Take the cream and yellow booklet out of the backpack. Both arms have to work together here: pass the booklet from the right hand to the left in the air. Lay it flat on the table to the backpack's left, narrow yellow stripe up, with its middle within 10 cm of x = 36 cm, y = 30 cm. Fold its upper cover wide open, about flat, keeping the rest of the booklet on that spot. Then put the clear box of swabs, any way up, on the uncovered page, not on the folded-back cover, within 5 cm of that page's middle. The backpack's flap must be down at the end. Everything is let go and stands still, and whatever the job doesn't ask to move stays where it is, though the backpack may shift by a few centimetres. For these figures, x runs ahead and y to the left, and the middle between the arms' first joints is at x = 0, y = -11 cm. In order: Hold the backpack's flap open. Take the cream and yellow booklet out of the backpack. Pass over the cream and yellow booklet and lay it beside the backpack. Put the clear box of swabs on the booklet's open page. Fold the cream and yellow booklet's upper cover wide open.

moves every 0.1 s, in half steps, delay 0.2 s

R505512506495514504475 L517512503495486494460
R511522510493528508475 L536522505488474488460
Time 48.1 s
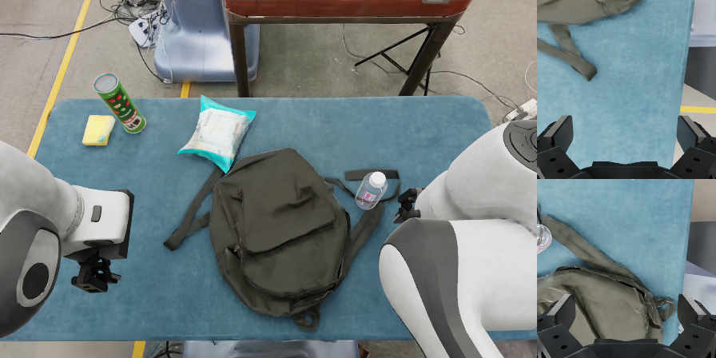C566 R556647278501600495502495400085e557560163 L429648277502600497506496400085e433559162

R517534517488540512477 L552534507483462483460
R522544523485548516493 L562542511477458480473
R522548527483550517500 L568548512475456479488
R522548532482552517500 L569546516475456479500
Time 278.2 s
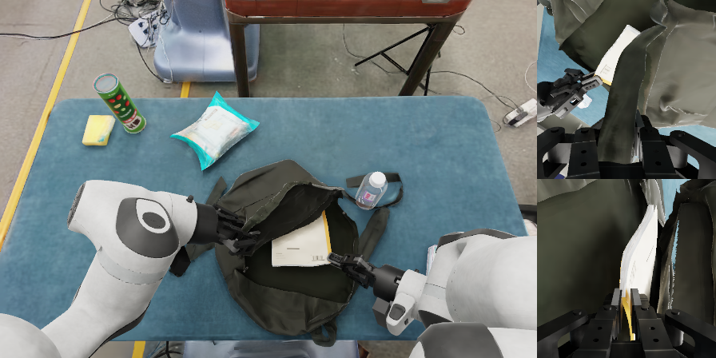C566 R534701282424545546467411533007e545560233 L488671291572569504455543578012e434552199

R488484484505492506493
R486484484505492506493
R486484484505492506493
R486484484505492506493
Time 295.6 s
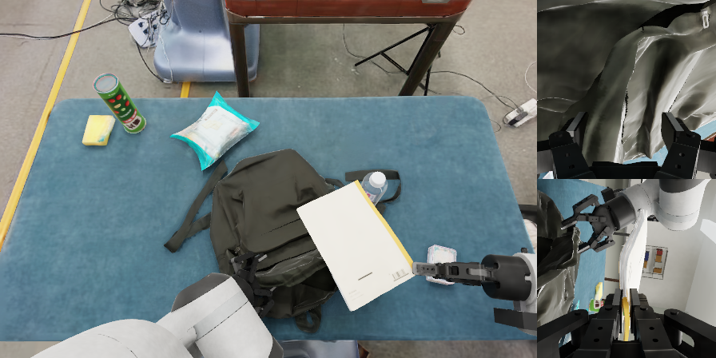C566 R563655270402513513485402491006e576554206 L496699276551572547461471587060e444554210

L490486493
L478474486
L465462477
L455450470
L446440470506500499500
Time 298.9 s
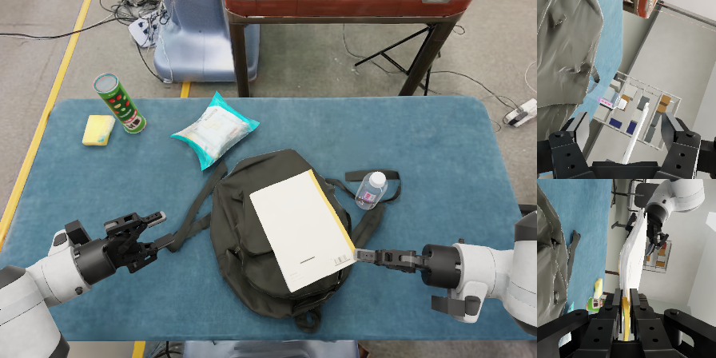C566 R537658277403515518483402490006e577554196 L443664293584520551498409540060e423552202

R411500517497508504494 L454516502531518496500
R409506518499508503494 L453518500534520497500
R422508512498506501494 L457516498530518497500
R417514510498506501494 L456516496530518497500
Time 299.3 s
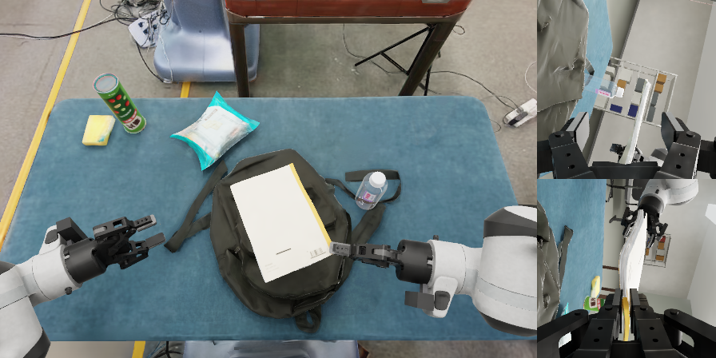C566 R526658281403513521485402491006e576554197 L439664292589512545500403526060e420554213

R414520514497506499494 L458516491531518496500
R426522512497506499494 L464512493529516495500
R421530511 L481514474525512497500
R417534512496504497494 L501512455521510497500
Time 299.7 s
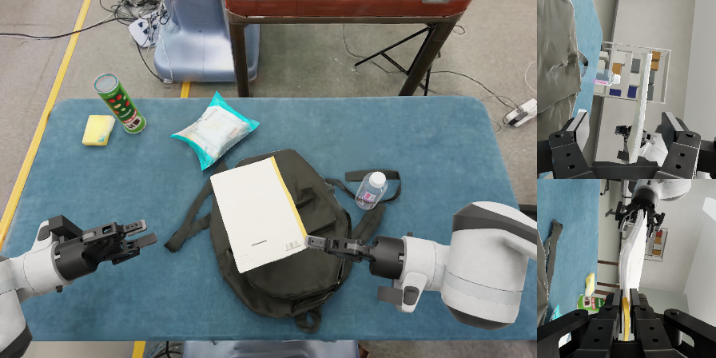C566 R514659284403511524486401490006e574553200 L435664290593505537501401512060e417558223

R431530513496504495494 L509510454516506497500
R427532514496502495494 L504504467512502497500
R430528520497502495494 L499500483509498496500
R433524522497504495494 L496500491507498497500
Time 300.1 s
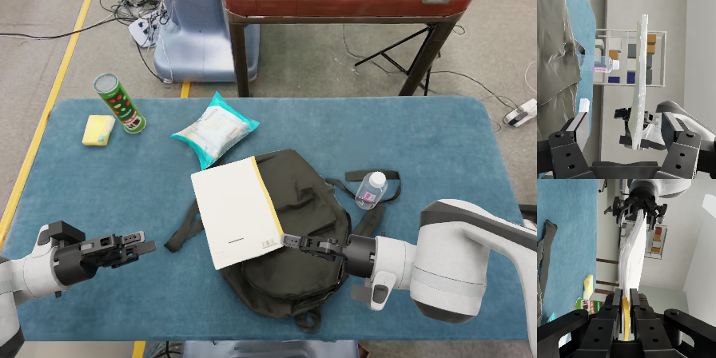C566 R503662285404511525487401491006e569553207 L435666285595502531501400504060e415560227

R450520515 L495498494507498497500
R456518514 L495500494505498497500
R464516512 L493500494505498497500
R465512514 L493502494
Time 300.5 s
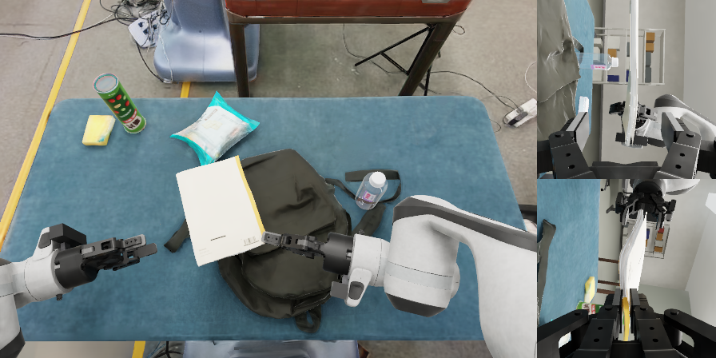C566 R494664287404512525486401491006e563553212 L435666284595502530501400502060e415560227

R466512512 L496504495
R468510508 L498506496
R470508507 L499504498
R472508506 L500502500
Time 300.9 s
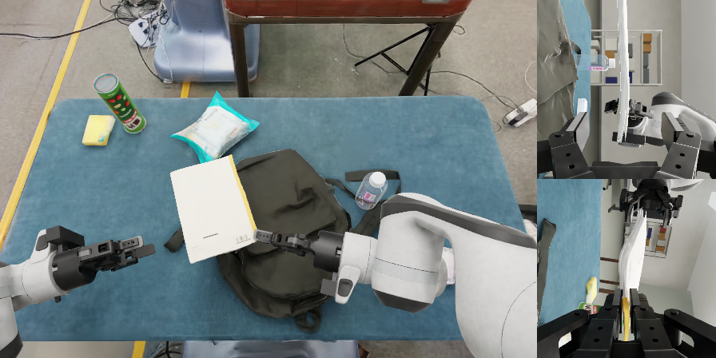C566 R490666289404513526485402491006e559553215 L435665284595500531500400500060e414560228

R473506508
R475506507
R480504505
R485502505
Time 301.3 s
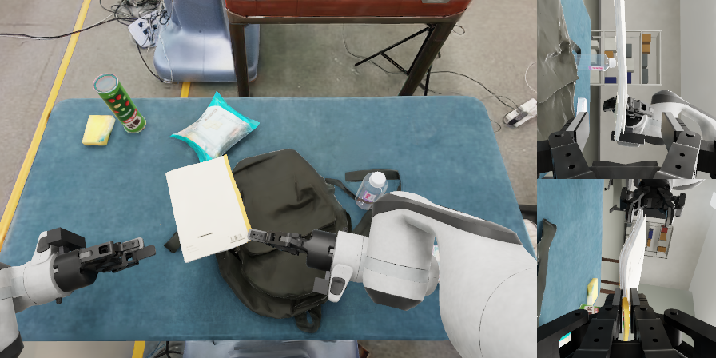C566 R487667289404513526484402491006e557553217 L435666283595500531500400500060e414560228

R488500503
R490498502
R492498502
R492498502
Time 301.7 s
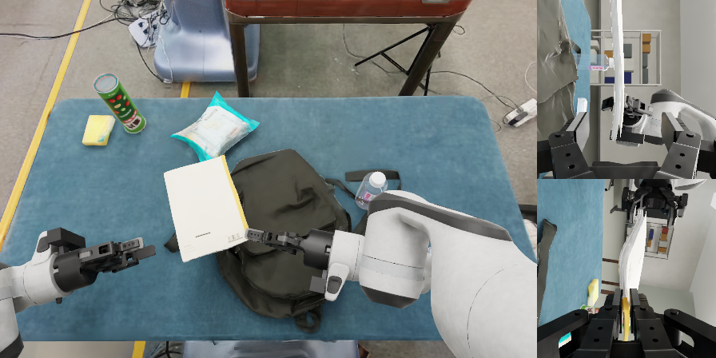C566 R486668290404513525484402491006e555554217 L435666283595500531500400500060e414560228

R492498502
R496500500
hold
R504500503
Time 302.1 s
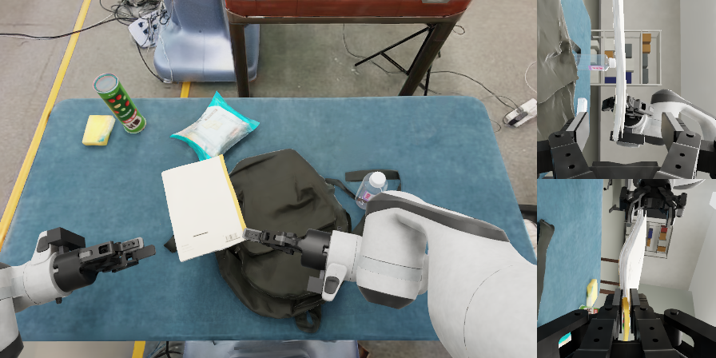C566 R485667290404513526485402492006e555554217 L435666283595500531500400500060e414560228

R506502504
R504500503
hold
hold
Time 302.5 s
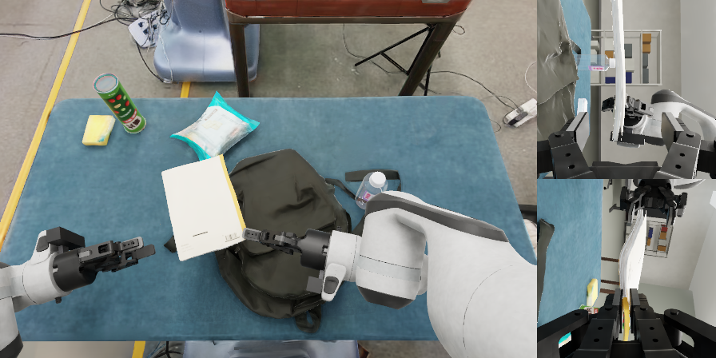C566 R485667290404513526484402492006e555554217 L434666284595500531500400500060e414560228

hold
hold
hold
hold
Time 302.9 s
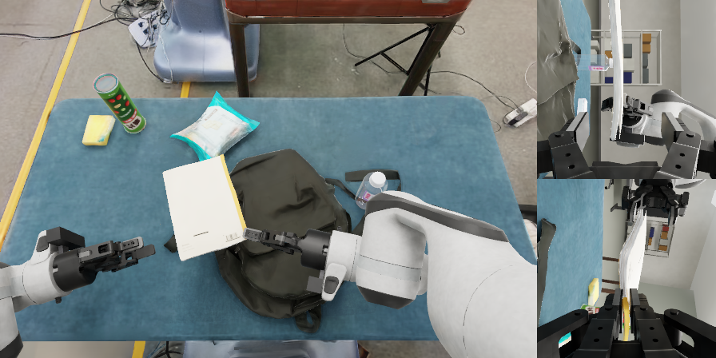C566 R485668290404514526484402492006e555554217 L434666284595500531500400500060e414560228

hold
hold
hold
L528504513
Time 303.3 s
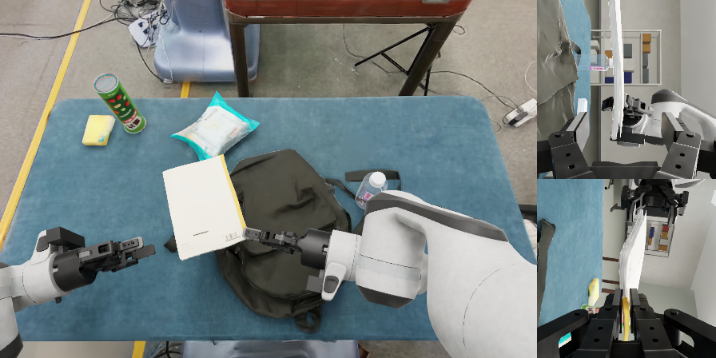C566 R485668290404514526484402493006e555554217 L434666284595500531500400500060e414560229

L551506525
L563508530
L568510532
L561512527498494501500
L552512522498492501500
L537508518498492501500
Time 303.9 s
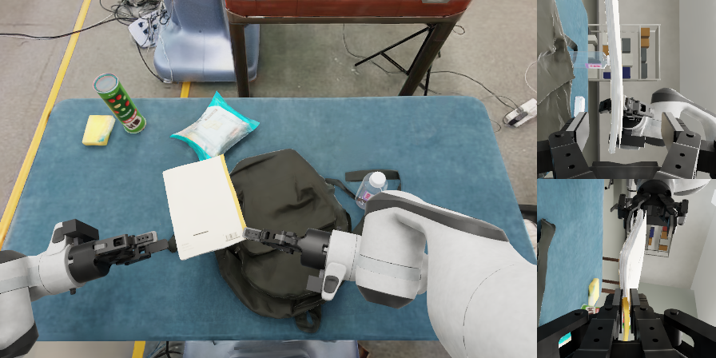C566 R485668290404514526484402493006e555554217 L442666287596499528499400499060e416560230

L531506514498492501500
L526506514499492503500
L526506514499490503500
L526504514499492503500
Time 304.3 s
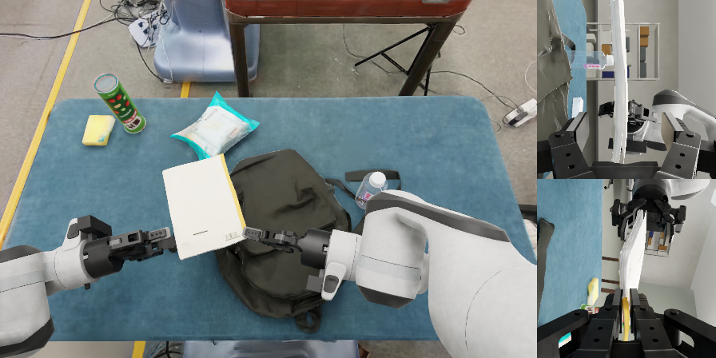C566 R485667290404513526484402492006e556554217 L447666289596499528499400500060e418560231

R501502497 L527504511499492503500
R501502497 L527502511499492503500
L523502511499492503500
R501502497 L518500509499492503500
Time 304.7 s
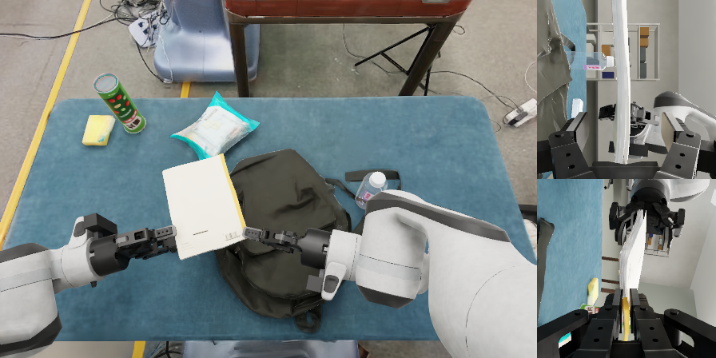C566 R485667290404513526484402492006e556554217 L450667290596498528498400500060e419560231

R501502497 L512500507499492503500
L510500507499492503500
L510500507499490503500
L510500507499490503500
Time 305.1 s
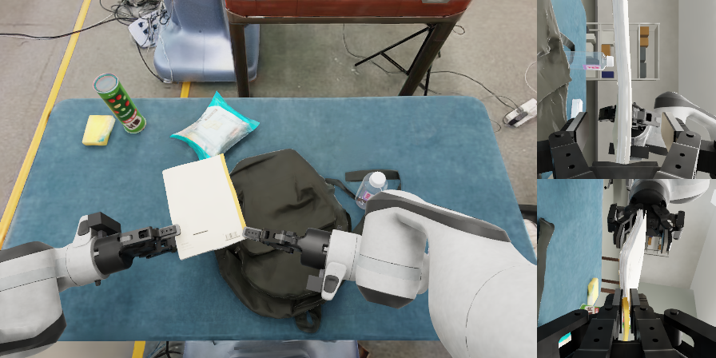C566 R485667290404513526484402492006e556554217 L451667290596498528498400500060e420560231

L508498503499494503500
L506496499
hold
hold
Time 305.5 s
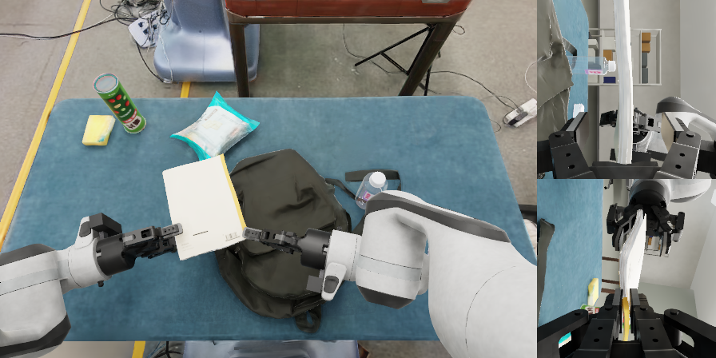C566 R485667290404513526484402493006e556554217 L452667291595500531499400500060e420560230

hold
L499504503
L498504501
L498504501
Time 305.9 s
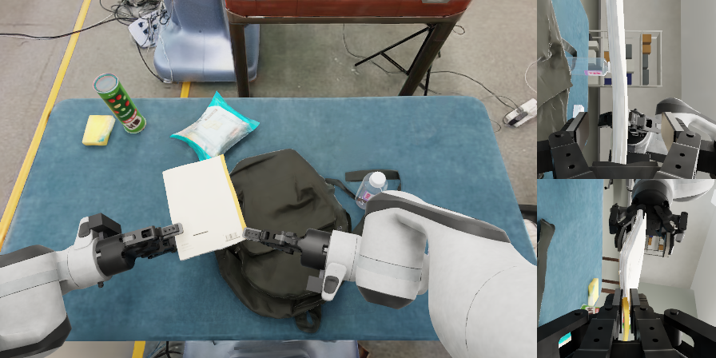C566 R485667290404514526484402493006e556554217 L453667291595500532500400500060e420559228

L498504501
L498504501
L498504501
L498504501
L498504501500500500460
L498504501500500500460
L498504501500500500460
L498504501500500500460
L498504501500500500473
